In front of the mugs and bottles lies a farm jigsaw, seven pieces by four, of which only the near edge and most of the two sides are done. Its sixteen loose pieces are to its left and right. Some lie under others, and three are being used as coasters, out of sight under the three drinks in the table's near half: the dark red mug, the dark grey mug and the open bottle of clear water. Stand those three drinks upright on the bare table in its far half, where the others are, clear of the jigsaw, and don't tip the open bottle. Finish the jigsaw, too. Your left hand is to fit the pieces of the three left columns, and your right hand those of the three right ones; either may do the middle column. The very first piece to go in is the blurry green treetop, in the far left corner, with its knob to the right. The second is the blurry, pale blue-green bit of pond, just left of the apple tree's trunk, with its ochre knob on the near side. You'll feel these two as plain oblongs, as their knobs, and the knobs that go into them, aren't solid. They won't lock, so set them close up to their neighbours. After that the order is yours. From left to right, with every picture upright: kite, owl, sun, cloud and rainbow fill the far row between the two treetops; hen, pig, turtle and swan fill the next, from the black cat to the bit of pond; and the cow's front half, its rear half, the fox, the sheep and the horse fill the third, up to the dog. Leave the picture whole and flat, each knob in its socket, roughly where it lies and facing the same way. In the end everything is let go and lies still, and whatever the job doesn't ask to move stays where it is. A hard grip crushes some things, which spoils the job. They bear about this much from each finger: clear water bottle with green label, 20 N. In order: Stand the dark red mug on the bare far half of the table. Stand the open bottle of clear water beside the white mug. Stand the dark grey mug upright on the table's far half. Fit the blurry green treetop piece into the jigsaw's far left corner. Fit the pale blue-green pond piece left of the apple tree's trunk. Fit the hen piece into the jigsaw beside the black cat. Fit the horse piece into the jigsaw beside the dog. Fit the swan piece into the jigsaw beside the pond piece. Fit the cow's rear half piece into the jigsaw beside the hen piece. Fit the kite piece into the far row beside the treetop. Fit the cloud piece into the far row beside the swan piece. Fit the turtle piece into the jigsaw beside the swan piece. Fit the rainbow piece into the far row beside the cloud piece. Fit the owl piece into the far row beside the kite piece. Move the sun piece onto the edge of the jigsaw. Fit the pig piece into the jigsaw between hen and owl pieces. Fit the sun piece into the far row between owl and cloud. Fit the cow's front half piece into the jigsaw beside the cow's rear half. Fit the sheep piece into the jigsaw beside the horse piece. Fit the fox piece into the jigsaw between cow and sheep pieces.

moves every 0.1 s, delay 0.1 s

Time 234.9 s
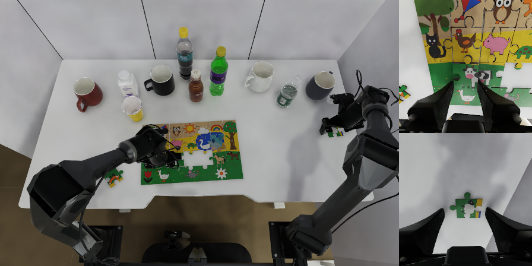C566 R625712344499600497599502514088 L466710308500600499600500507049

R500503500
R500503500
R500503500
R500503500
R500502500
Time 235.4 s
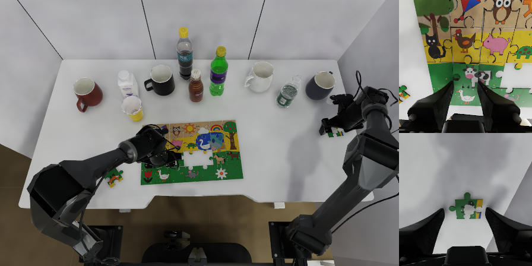C566 R625712344499600498599502514088 L466710308500600499600500507049

hold
hold
R500501500501501500476 L500500500500500500514
R500501500501501500476 L500500500500500500510
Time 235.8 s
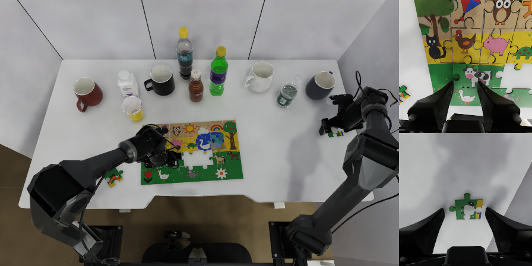C566 R625713344499600498599501514082 L466710309500600499600500507051

R498500500500500500487 L500500500500500500505
R497500499499500500495
R497500499499500501495
R498500499499500501495
R499500499499500500505 L500499500
L500498500
R499488500 L500487500
R500475499 L500475500
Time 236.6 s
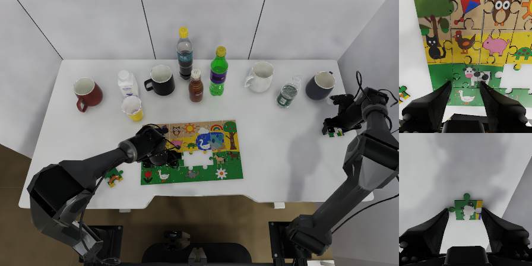C566 R626713344499600499599501514069 L467710309500600500600500507059

R500476500 L499478499
R502480503 L498485497
R502487504 L498493496
R502491504 L498495496
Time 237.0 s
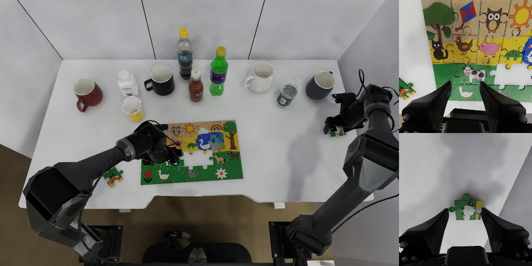C566 R625709343498600497599502514069 L467705310500600500600500507059

R502491504 L499495497
R502492503 L499496497
R501495502 L500498498
R501498501
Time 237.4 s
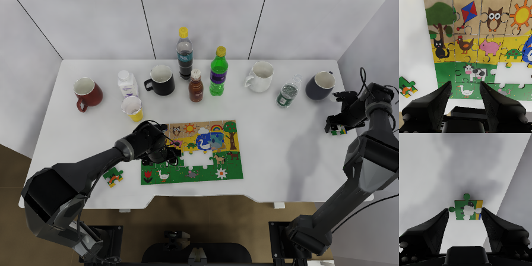C566 R626707344499600498599501514069 L467704309500600500600500507059

hold
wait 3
R486500497500495500500 L494500499499498500500
R472500494500491501500 L489500498499496500500
R461501492501487501500 L484501497498495500500
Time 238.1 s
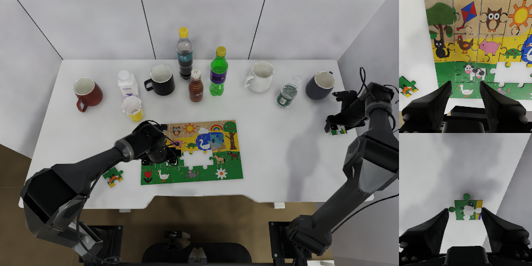C566 R623706343499600498599501515069 L466703309500600500600500507059

R459502493501485500500 L480503496498494500500
R459502493502485500500 L480503496498493500500
R459502494502485500500 L481503495498493500500
R459502493502485500500 L482503496498493499500
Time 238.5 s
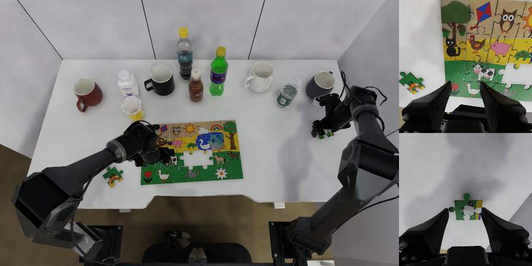C566 R608706339499600497595502532069 L460703308500600499599501514059

R459502493501485500500 L483503496498493499500
R459502493501484500500 L483503496498493499500
R460502493501484500500 L483503497498493499500
R460502492501484500500 L483503497498493499500
